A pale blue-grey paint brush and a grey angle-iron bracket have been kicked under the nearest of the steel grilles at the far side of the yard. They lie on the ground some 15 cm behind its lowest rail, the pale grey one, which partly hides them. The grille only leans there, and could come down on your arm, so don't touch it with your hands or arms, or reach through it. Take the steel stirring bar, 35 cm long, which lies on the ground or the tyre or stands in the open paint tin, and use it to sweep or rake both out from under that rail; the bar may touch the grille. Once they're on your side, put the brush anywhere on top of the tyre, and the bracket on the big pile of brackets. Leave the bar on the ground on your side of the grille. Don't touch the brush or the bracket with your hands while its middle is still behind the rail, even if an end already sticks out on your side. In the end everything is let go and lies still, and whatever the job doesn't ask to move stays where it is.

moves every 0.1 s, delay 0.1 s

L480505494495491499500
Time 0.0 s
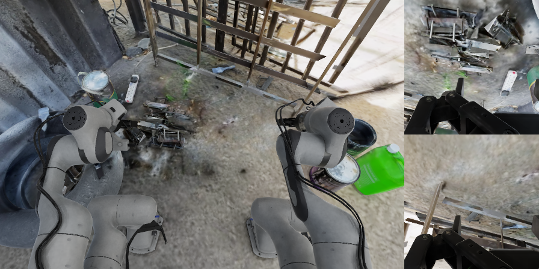C562 R590699367505586550400502505088e566658217 L411706371503590544400501505088e417658222

L460509489490482497500
L442513484485475496500
L432512482482471496500
L429511482481470496500
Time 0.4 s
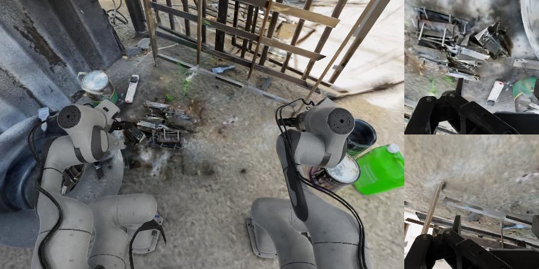C562 R590699367505586550400502505088e566658217 L401710368500593538401504489088e421655225

L429510483480469496500
L432510485481471496500
L436509486481472496500
L445509489483480496490
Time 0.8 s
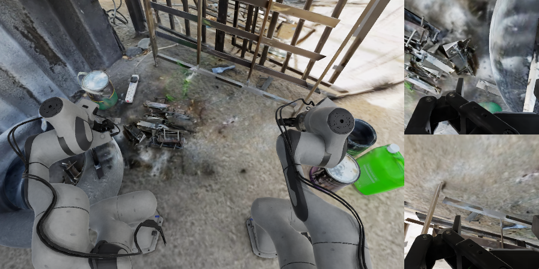C562 R590699367505586550400502505088e566658217 L382714362495598521409505460088e427647236

L454509491485486497490
L463509493488494497477
L470509493490499498486
L476507494491502498476
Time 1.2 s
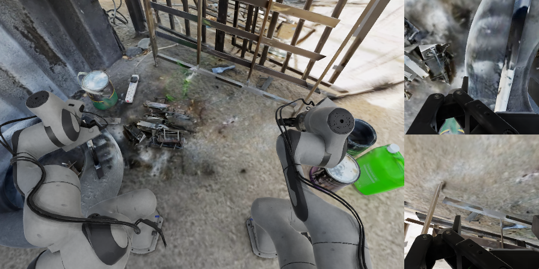C562 R590699367505586550400502505088e566658217 L369719360497600508415502447072e426639247

L480506494492505498486
L483504495494505498482
L485502495495506498489
L488499496496504499493
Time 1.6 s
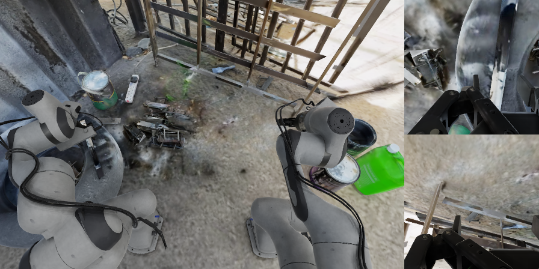C562 R590699367505586550400502505088e566658217 L364722359500600503414501449050e423637253

L492497496497503500500
L494495497497502500500
L496494497498502500500
L496494497498502500500
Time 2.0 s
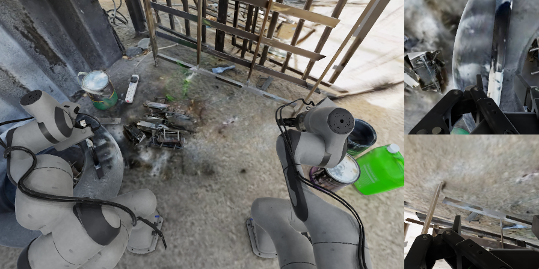C562 R590699367505586550400502505088e566658217 L363723358501600502413501450045e422636255

L496494497498502500500
L496494497498502500500
L496494497498502500500
L496494497498502500500
L496494497498502500500
L497495498
L498497500
hold
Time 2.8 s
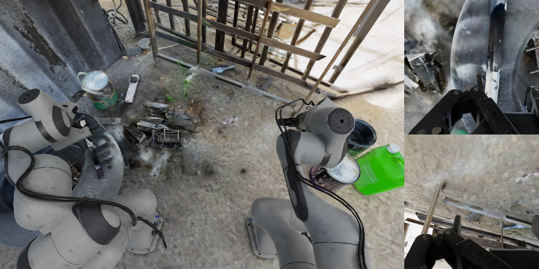C562 R590699367505586550400502505088e566658217 L362722357501600500413501452045e422636255

hold
hold
hold
hold
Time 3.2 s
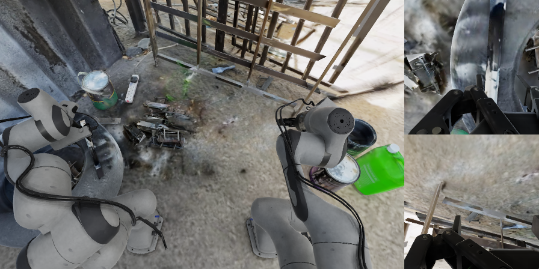C562 R590699367505586550400502505088e566658217 L362722358501600500412501452045e421636255

hold
hold
hold
L499515499500500501492
L498527498500500501492
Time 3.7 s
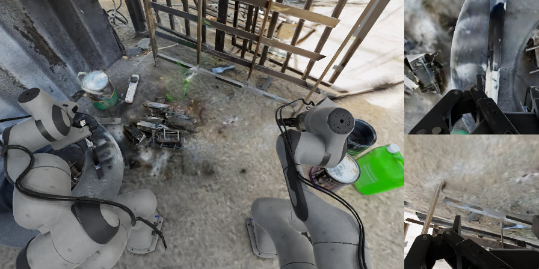C562 R590699367505586550400502505088e566658217 L362722358501600500412500452045e421636256

L498536498500499500494
L498537500
L499534501
L499528502
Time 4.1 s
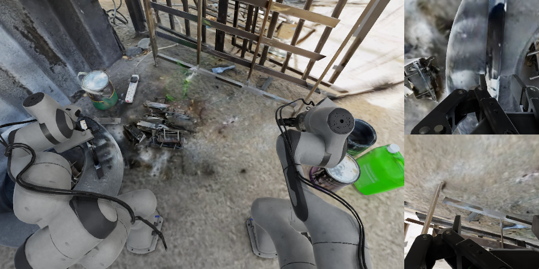C562 R590699367505586550400502505088e566658217 L361730357501600497412500452037e420635258

L500524502503500502500
L500520502503500502500
L500517501503500501500
L500514501503500501500
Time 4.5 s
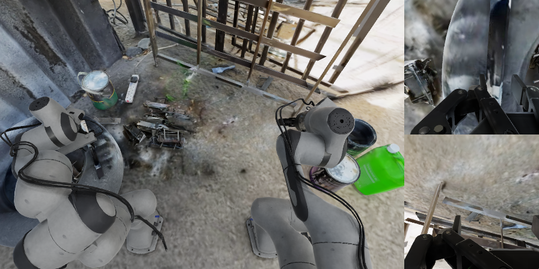C562 R590699367505586550400502505088e566658217 L361736357501600497412500452038e419634260

L500513501503500501500
L500513501503500501500
L501513501503500501500
L501513501503500501500
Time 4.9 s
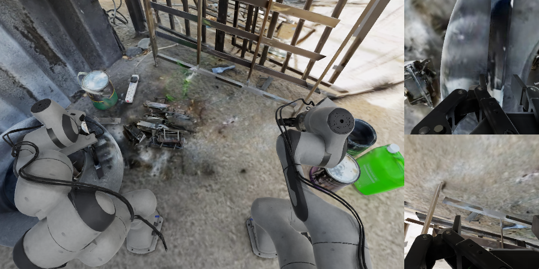C562 R590699367505586550400502505088e566658217 L361738357501600497413500451038e419634261

L501511502503500501500
L501509502
L500507502
L500506501
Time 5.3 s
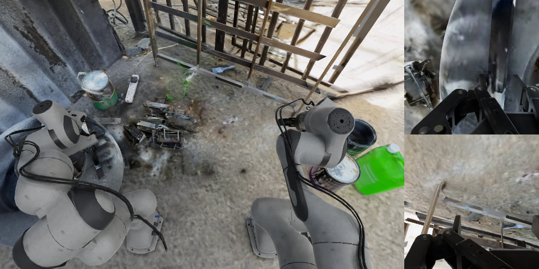C562 R590699367505586550400502505088e566658217 L361740357501600497413500451038e419634261

L500506501
L500506501
L500506501
L500506501
L500506501
L500506501
L500506501
L500506501
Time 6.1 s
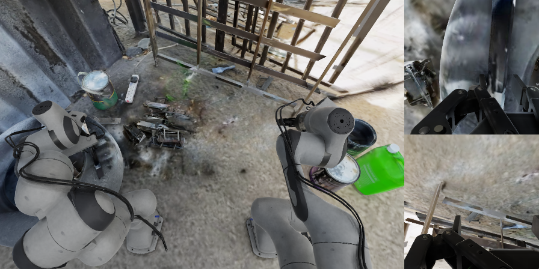C562 R590699367505586550400502505088e566658217 L361740357501600498412500452038e419634261

L500506501
L500506501502500501463
L500506501502500501463
L500506501501500501465
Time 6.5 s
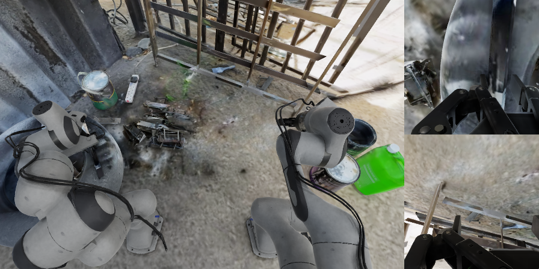C562 R590699367505586550400502505087e566658217 L361739357501600499412500452031e419634261

L498507499501499501475
L498507498501499501475
L498507498501499501475
L498507498
L498507498
L498507498
L498507498
L498507498
L498507498
L498507498
L498507498
L498507498
L498507498
L498507498
L498507498
L498507498
L498507498
L498507498
L498507498
L498507498
L500477499501500501490
L502448500501501501490
L520441509501512501490
L540441517501522501490
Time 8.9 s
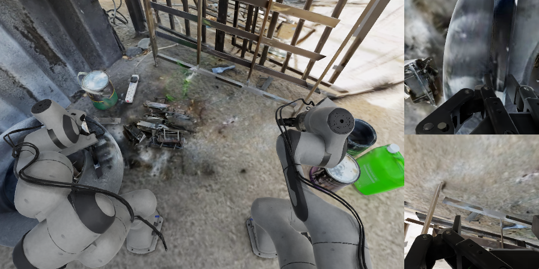C562 R590699367505586550400502505087e566658217 L361735358501600499411500454025e419634259

R493503508497496505500 L558457524500530500490
R487507516494492510500 L568473526500533499490
R481509524491489514500 L570483527499535498490
R478508529490487516500 L569486527499535498490
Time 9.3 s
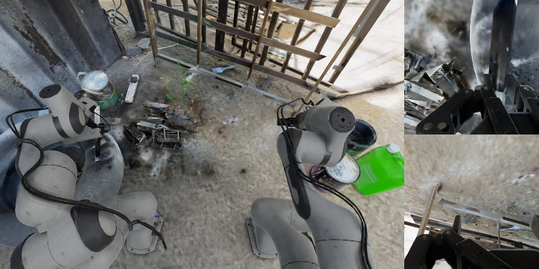C562 R588701369499587548400498503087e569655220 L375724365498600500402498481025e418636254

R478507532489486516500 L568487526499535498490
R478506532488485516500 L568486526499535498490
R479506532488485516500 L567487527500536498490
R480505531488485516500 L567489529500536498490
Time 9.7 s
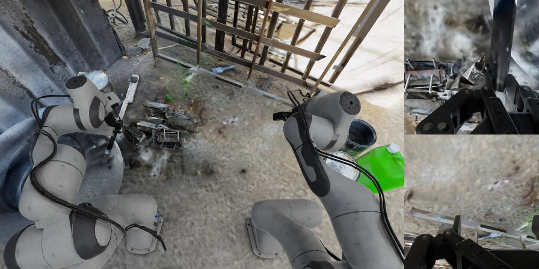C562 R581704376479590539402481491087e579646231 L395723373498600501402498519025e415636255

R480505531489486516500 L567492530501536498490
R481504531489486515500 L567495533502535498490
R481504531490486515500 L567499535504535498490
R481504531490486515500 L567501536505535498490
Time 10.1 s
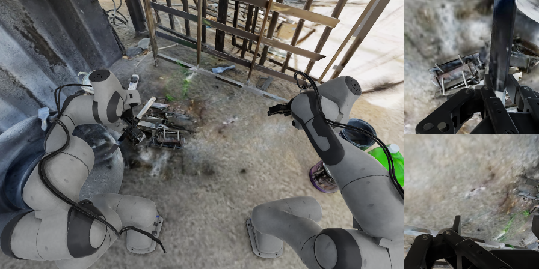C562 R575708383460588526408464482087e586638248 L414723381499600504416497554025e412634260

R481504531490486515500 L568504536506535497490
R482504532490486515500 L568506535507535497490
R482504532491486514500 L568509535509534497490
R483504533491486514500 L568511535510534496490
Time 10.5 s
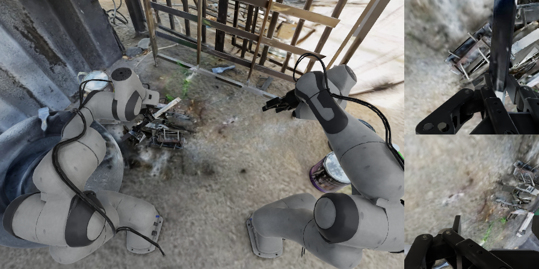C562 R569710390444582512418448476087e587634266 L434725390503599510441493580025e411633268

R483505533491486514500 L568513534510533496490
R483506534491487514500 L567516534511533495490
R484507535492487513500 L566518534512533495490
R484507535492486513500 L565519534512532494490
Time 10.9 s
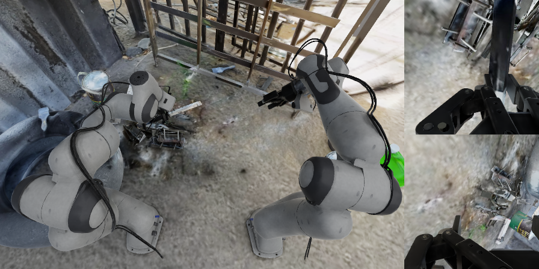C562 R563712397431572497431433473087e582632287 L453731399511597520472484595025e413631277

R484507535492486513500 L563520533512531494490
R485508535492486513500 L561519533512530495490
R485510533492486513500 L555516532511527496490
R486511531493487513500 L550513530510524496490
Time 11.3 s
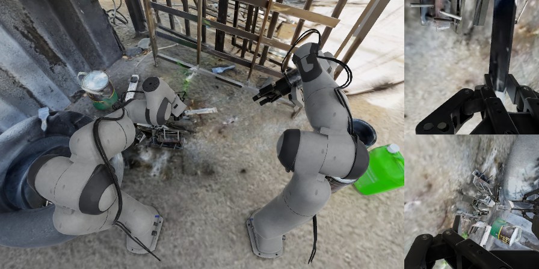C562 R556714404422560483446421472087e574637309 L472738406524594526503473596025e418631288

R478515523494488511485 L542510527509520496490
R471518515495490510485 L537507525508517496490
R467517505497492507474 L530505522506514497490
R467514498499495505484 L527503519505511497490
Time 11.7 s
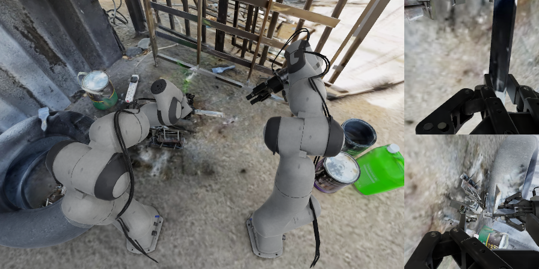C562 R549721410418550471457414473074e569646325 L483743412532591527523464591025e424632297

R471508494500497503478 L523501517504509497490
R475505493501499503485 L520500515504507497490
R478504493502500502488 L515498512503504497490
R480505494503501502494 L511496509502502498490
